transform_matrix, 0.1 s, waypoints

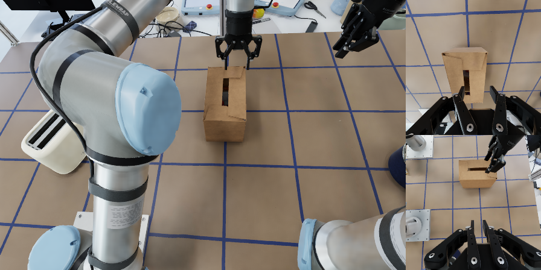R 506 -298 340, 0 25 -97, 100 -3 -1, 26. L 571 -37 223, -31 1 -95, -2 -100 0, 67. Camera 1 -2 775, 49 10 -87, 6 -100 -8
right matrix: 0.031 1.000 0.000 0.506 0.967 -0.030 0.254 -0.298 0.254 -0.008 -0.967 0.340; gripper: 0.026
left matrix: 0.952 -0.020 -0.305 0.571 -0.018 -1.000 0.008 -0.037 -0.305 -0.002 -0.952 0.223; gripper: 0.067

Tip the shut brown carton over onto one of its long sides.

right matrix: 0.027 1.000 0.002 0.506 0.967 -0.027 0.252 -0.299 0.252 -0.005 -0.968 0.340
left matrix: 0.952 -0.020 -0.304 0.565 -0.019 -1.000 0.006 -0.040 -0.304 0.000 -0.953 0.200; gripper: 0.066
